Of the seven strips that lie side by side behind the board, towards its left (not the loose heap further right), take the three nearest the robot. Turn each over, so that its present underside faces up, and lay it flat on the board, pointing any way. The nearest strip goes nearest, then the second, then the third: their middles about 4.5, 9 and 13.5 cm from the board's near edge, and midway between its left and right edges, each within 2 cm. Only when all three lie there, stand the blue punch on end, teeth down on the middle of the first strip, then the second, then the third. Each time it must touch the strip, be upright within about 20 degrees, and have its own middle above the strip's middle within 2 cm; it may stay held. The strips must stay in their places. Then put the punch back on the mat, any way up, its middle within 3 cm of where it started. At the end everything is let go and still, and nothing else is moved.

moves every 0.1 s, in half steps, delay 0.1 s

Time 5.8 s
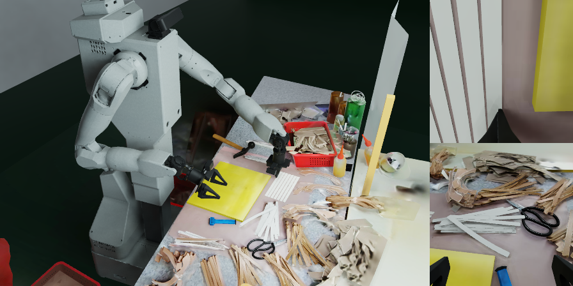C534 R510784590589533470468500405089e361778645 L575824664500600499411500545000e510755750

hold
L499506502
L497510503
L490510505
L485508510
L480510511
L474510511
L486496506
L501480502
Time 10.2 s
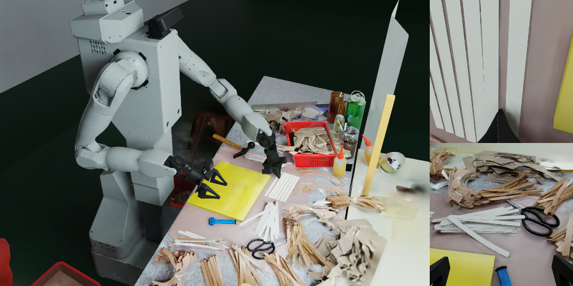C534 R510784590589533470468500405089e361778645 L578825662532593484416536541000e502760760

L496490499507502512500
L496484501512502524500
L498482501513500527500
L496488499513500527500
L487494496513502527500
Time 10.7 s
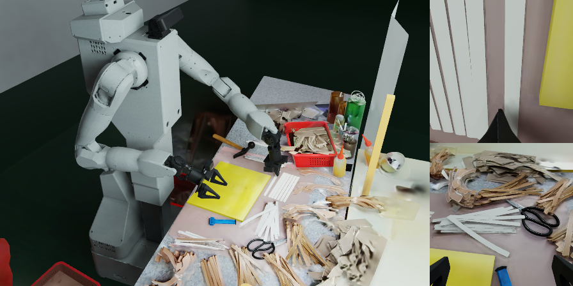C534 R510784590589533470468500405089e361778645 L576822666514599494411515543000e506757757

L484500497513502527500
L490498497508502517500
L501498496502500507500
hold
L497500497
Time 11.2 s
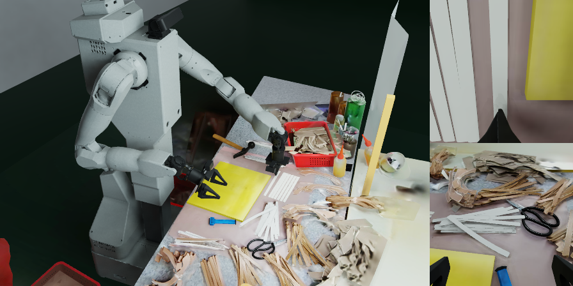C534 R510784590589533470468500405089e361778645 L575822666501600500410501544000e511755752

L495500496
L495500496
L497502497
hold
hold
hold
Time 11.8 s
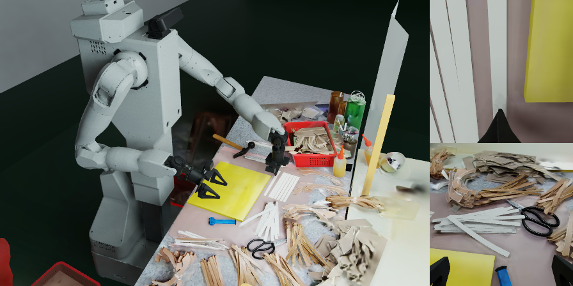C534 R510784590589533470468500405089e361778645 L574822665500600500410500544000e511755752

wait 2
L498506499501498498522
L498510501500496500522
L498514499500498500517
L500518500
L499518502
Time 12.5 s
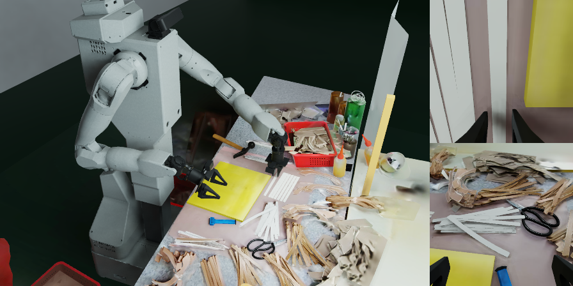C534 R510784590589533470468500405089e361778645 L574824665500600500410500543021e510755751

L499512502
L499506502
L500504500
L499506502
L500504500
L499504502
L498504499
L500504500
R500500500500500500460 L500504500500498500479
R500500500500500500460 L500504500500500500479
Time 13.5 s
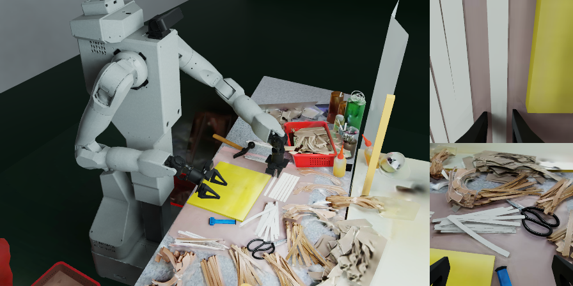C534 R510784590589533470468500405074e361778645 L575825665501600500410501543010e510756751

R500500500500500500467 L493502504499500502490
R500500500500500500487 L493500504500500500490
L494500505500500500490
L493502502
L494502500
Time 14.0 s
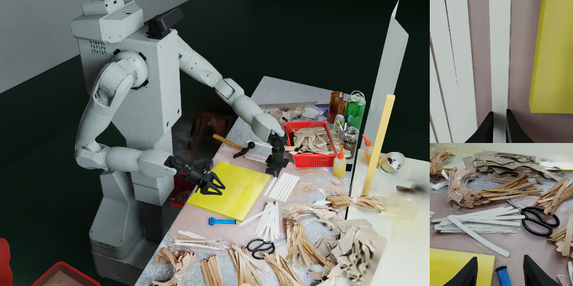C534 R510784590589533470468500405040e360778644 L575825665502600500410502543011e510756751

L493502502
R503500505502490494500 L493502502
R506498508505480489500 L494502500
R509502513506474487500 L496496501
R511502518505470485500 L496490501
R521500533508464481500 L492476491488500507490
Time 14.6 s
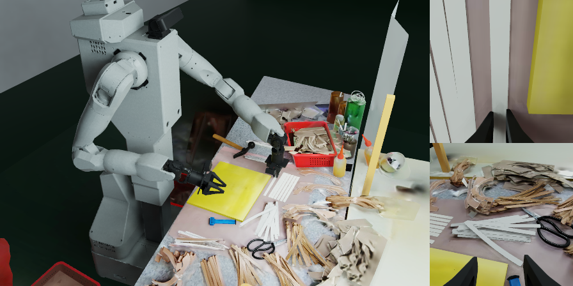C534 R512783594596524488486507401040e359778638 L573825664500600499410500543011e509756752

R528500540508460479500 L497460482476498512490
R536496546509458478500 L492446479464498514490
R541490552509456476500 L487438473458498515490
R546488562510454474500 L469430472450498521490
R548488562510454474500 L455430474447500524490
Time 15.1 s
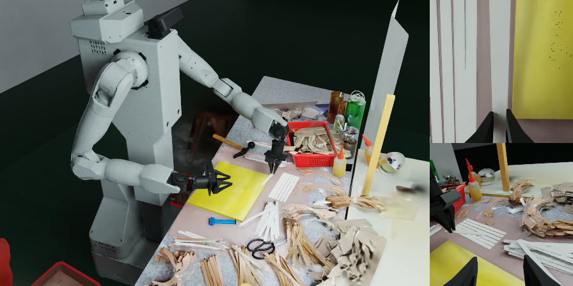C534 R521782611594500533533516407040e367780623 L565809655481590460409500542011e502760758

R552486565510454474500 L443430481445500525490
R552482563510456474500 L438430484443498525490
R552478563510456474500 L431436486443498525490
R550476563510456474500 L429442485442498527490
R546474557510458474500 L433454480442500527490
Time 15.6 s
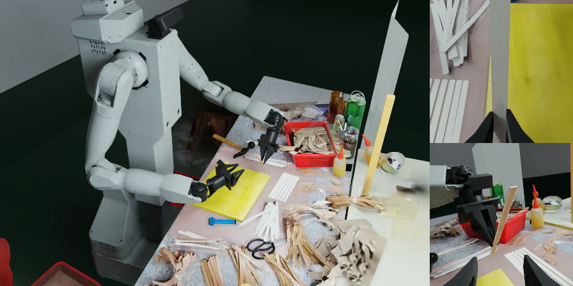C534 R531778628573477565568513428040e385784615 L551791652466555424409500541011e489768762

R543474552509462476500 L436462470445500525490
R538474547509466478500 L449474462449498523490
R534474546510468480500 L463484462454498522490
R527478537509472484500 L482494470461498518490
R523480528506478485500 L495496482467498513490
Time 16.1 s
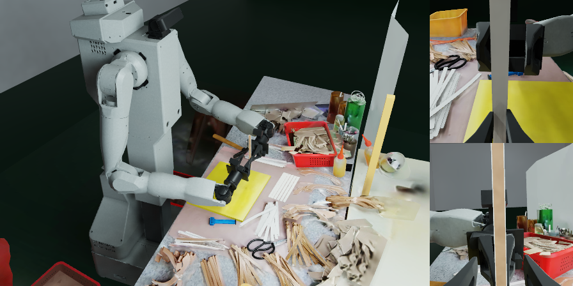C534 R538773641543460581589503455040e406785612 L539785644459509409409499541011e474777758

R516486515503488490500 L503496490481498507490
R512490510 L506496495
R503496505 L507494498e510496503
R498500506 L510494501e511494505
R499502504 L510494503
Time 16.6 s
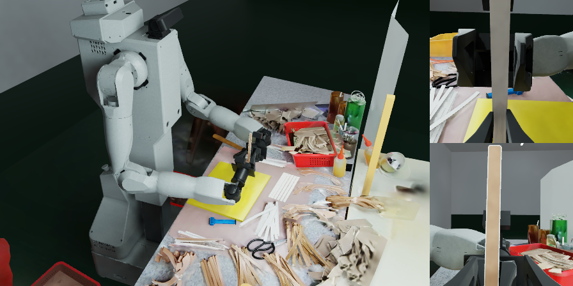C534 R540771643537458583591499459040e413784612 L538785642459499409409498541011e471779753

L512494503
L508496500
L506498500
hold
hold
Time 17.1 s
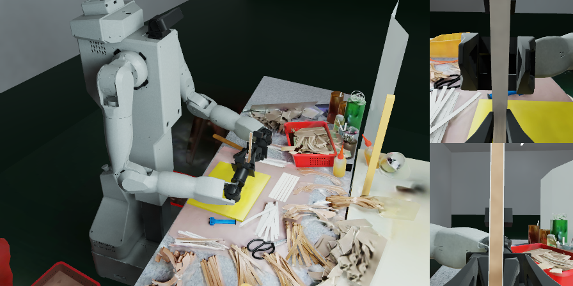C534 R540771643537457583591500459040e413784612 L539784642460499409409500540011e472779753

hold
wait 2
R498500501500500500461
R495500503500500500461
R496500501500500500477
R498500499499502502490
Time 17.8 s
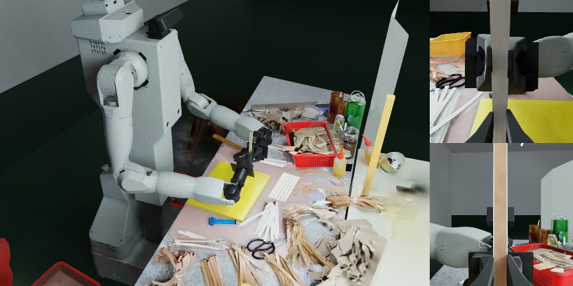C534 R539772643537457583591500459011e412785613 L539785642460500408408500540011e472779753

R500500500499500502490
R500500500500500500490
hold
hold
L500500500500500500514
L500500500500500500513
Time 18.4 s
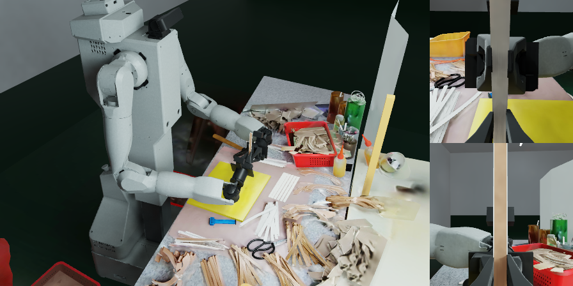C534 R539772643537457582591500459011e412785613 L539785642460500409409500540012e472779753

L500500500500500500510
hold
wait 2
R497504495488500507490 L503500505513498491500
R494506492473500513490 L505502510524496482500
R477512485460500515490 L517502528533496474500
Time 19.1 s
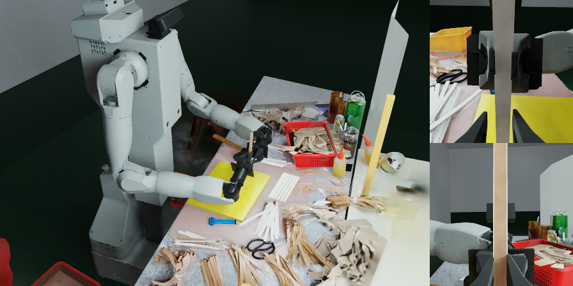C534 R539772645538466586592501460011e409784609 L539785643461510408408501539021e474777756

R463520477455502518490 L531506536540494472500
R438540486449500524490 L551516538546492466500
R420552497444500527490 L564522536549492462500
R403564509440500528490 L578532525551492461500
R396570513440500528490 L588538520554492460500
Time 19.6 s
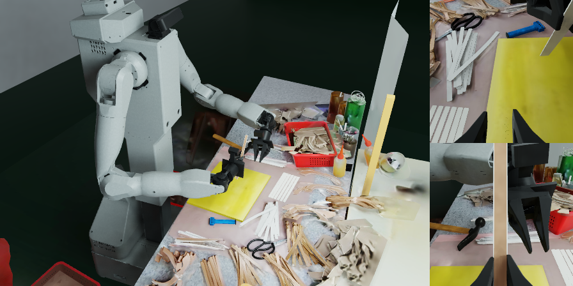C534 R523784643542523588590501457011e394778591 L554794651481561423408515535021e486769765

R392580518440498528490 L594546515554492460500
R393586523440498528490 L594552513554490460500
R406590520441500529490 L585558515551490461500
R420590516444500527490 L575560516549492462500
R445584509448500522490 L562558523545492467500
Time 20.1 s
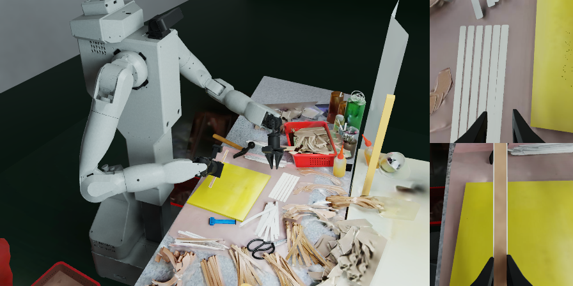C534 R500805649529570565590502457011e383771580 L574808656511590457412529538021e498762763

R470576504453500519490 L548554522542492471500
R495560494460502515490 L532544518535494475500
R509546490467502511490 L520538516527496479500
R514526489482500505490 L510524507514498489500
R510512495e505512518 L504514499
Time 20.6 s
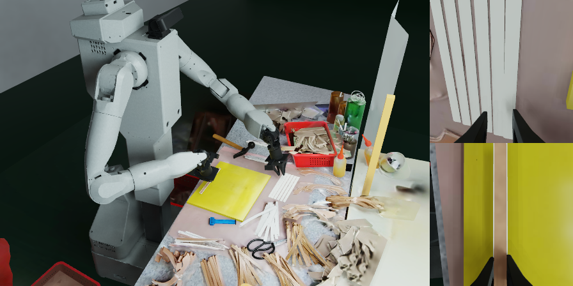C534 R495821649518591538590500457011e389771577 L581820662531594485417534543021e502760759

R504504499e492512521 L501506496
R495506509 L499502496
R493504510 L499500498
L497500497
L497500495
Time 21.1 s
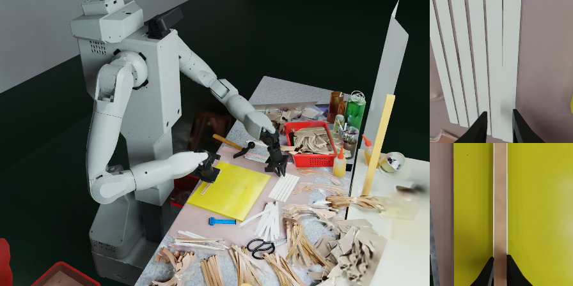C534 R496821649519591538590500457011e390772579 L581821662531594485416534543021e502760758

L499500498
hold
hold
hold
R500500500500500500521 L502504499500500500479
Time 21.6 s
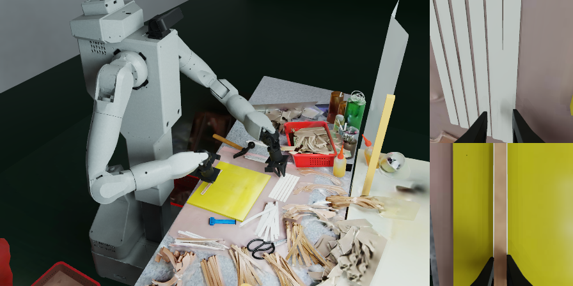C534 R496821649519591538590500457011e390772579 L581821661531594485416534543021e502760758

R500500500500500500521 L502508499500500500479
R500496500500500500517 L502514499500500500492
R500492500e491508516 L501516498
R500480500e491508516 L500518500
R498472506 L496522499
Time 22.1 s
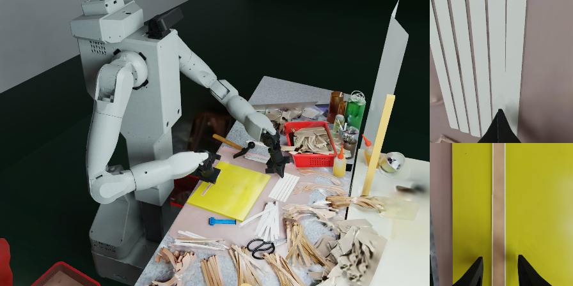C534 R497820647519591537590499456030e390772580 L583823661531594485417535543000e502761757

R493462508 L494518500
R499456502 L493510502
R501462498e498504508 L493506504
R502470494e495508515 L490506505
R501488496 L488506507
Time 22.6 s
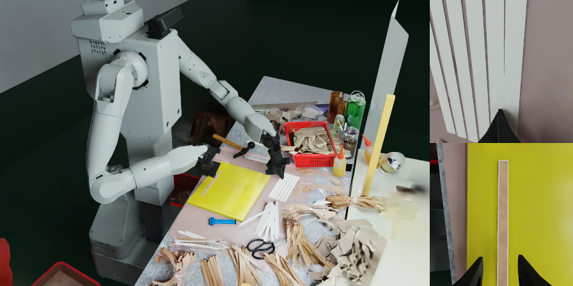C534 R497811647519591537590499456030e390773581 L583824661532593484417535542000e502761757

R493498510 L485506508
R494502505 L490502505
Re487514530 L499496504
Re485516537 L503488503507498511500
R497502510 L501484504511498520500
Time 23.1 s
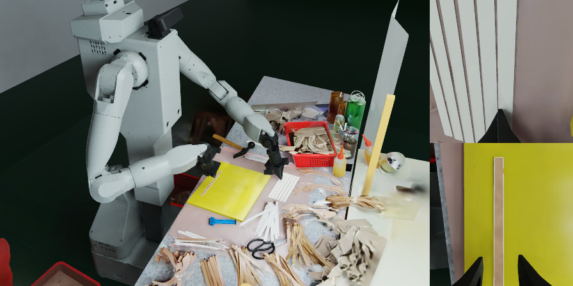C534 R497811647519591537590500456030e388774584 L579824661528595486416531544000e502761756

R496500505 L508480500507498512500
R502498492 L502486499508500515500
R504498493e485516544 L489494503513500525500
Re483520551 L486500504515500527500
R495502515 L493494502510500522500
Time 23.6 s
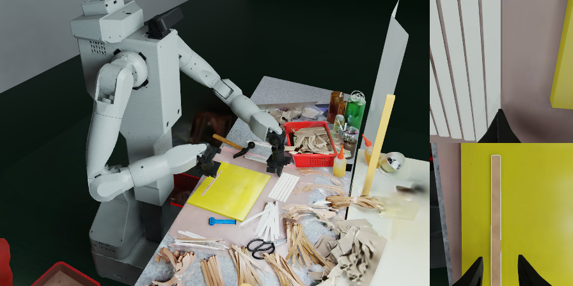C534 R498810647520591537589499455030e387776588 L578822663508600496411509544000e508757752

R491504510 L495494503509500517500
R503500488e490510528 L498498501506500508500
R506498485e492510527
hold
R493504510
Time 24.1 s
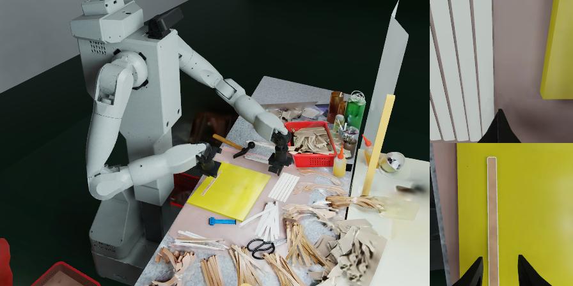C534 R496811649518591538590500456030e385778593 L577822664501600500410500544000e511755748

R499502498
R502498492
hold
hold
hold
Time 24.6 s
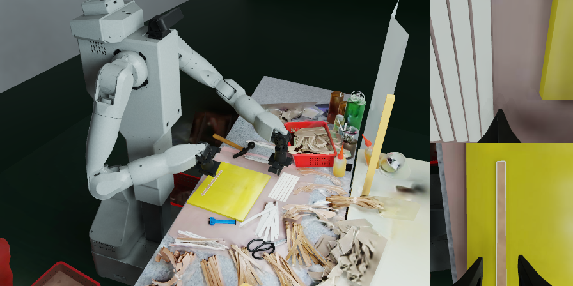C534 R496811649518591538590501456030e385779594 L577822664500600501410500544000e510756749

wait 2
L505500497495500490500
L509500497489502480500
L509504497485502473500
L515510505484498468500
L514510510488498471500
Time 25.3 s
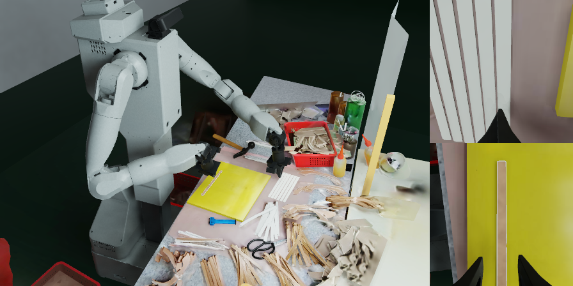C534 R496811649518591538590501457030e385779594 L581821659523597488414526544000e506758753

L505508510490498476500
L500504506493500488500
L498502506
L502500507
L505498506
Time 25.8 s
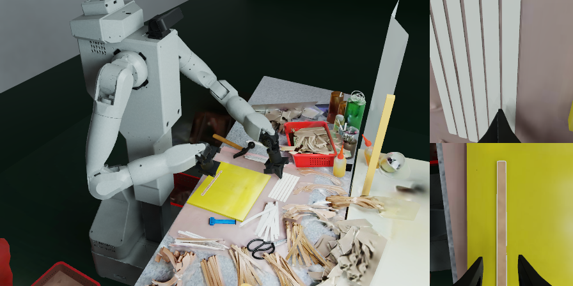C534 R496811649518591538590501457030e385779594 L580822659530594484417534543000e502761757

L507496506
L505498506
L503498503
hold
hold
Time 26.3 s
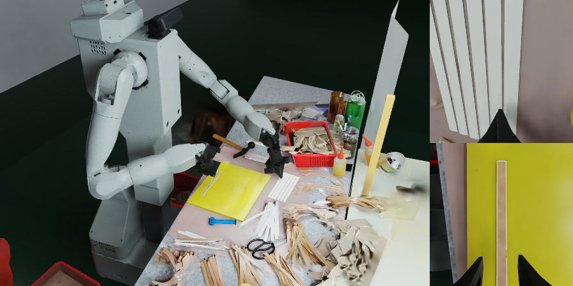C534 R496811649518591538590501457030e385779594 L581822660530594484417534543000e502761757

hold
L500506500
L501512498500498500500
L500520500
L498522499
L496516499
L491510495
L488508497
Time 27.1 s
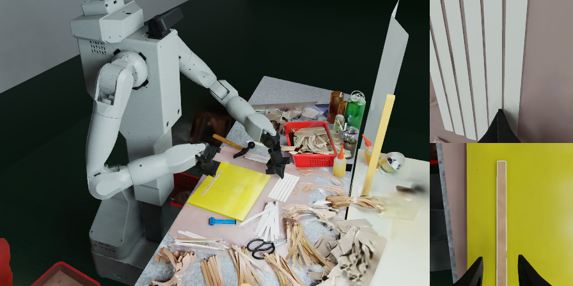C534 R496811649518591538590501457030e385779594 L583824662531594485416535542000e502761757

L486508498
L483508501
L480508503
L487502500
L497496497
L500488500507500511500
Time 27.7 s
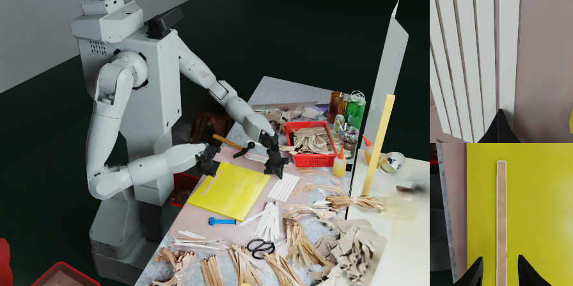C534 R496811649518591538590501457030e385779594 L581824661531594484416535542000e502761757

L498482499512500522500
L501480498512500524500
L499484498512500524500
L488494497513500527500
L485502495513500525500
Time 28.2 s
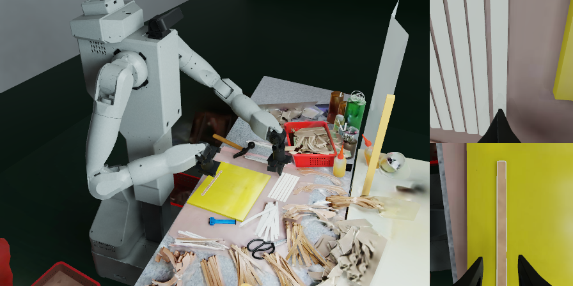C534 R496811649518591538590501457030e385779594 L579822664508600497411509544000e508757753

L489500495508500517500
L496498493502500507500
L497500495
L497502497
L495504496
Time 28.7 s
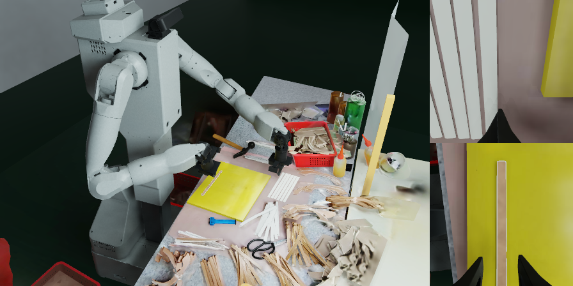C534 R496811649518591538590501457030e385779594 L578821664501600500410501544000e511755749

L495504496
L495504496
L497502497
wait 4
L503502497495500490500
L507502496489500480500
L507506496485500473500
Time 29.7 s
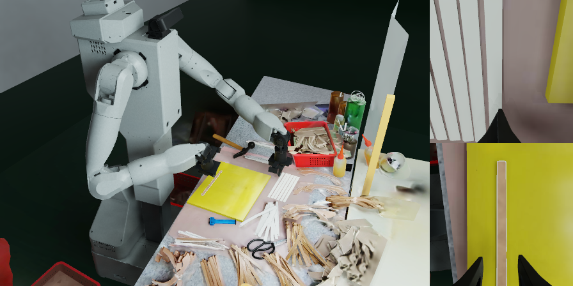C534 R496811649518591538590501457030e385779594 L578821660508600495411509545000e509757750

L513512504484500468500
L514512510488498469500
L505510510489498474500
L501504504493500488500
L498502506
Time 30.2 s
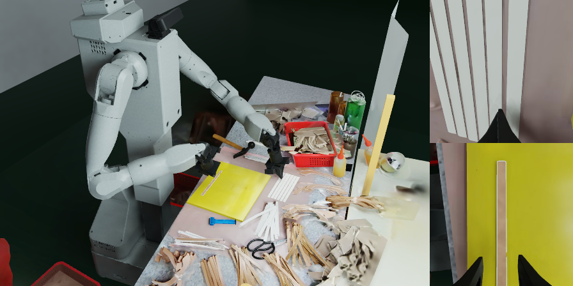C534 R496811649518591538590501457030e385779594 L580823660530594484416534542000e502761756

L505496506
L508494502
L507494504
L507496504
L505498504
